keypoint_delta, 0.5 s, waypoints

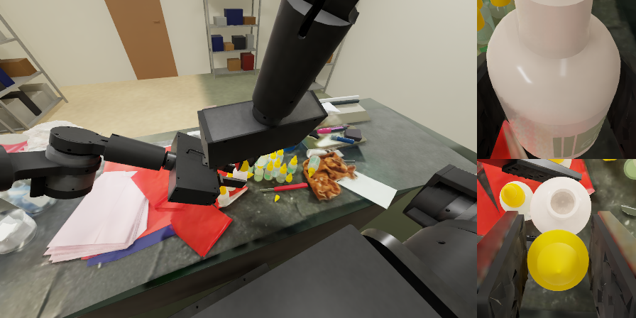R 11 242 234, -14 92 38, 93 0 36, 21. L -2 320 256, 81 55 20, 24 0 -97, 36. Base. Head -25 45. Camera 460, 0 71 71, 100 0 0

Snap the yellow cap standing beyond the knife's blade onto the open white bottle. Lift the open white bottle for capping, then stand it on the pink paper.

R499502504505499502494499498 L500499500499500505501500497 B500500500
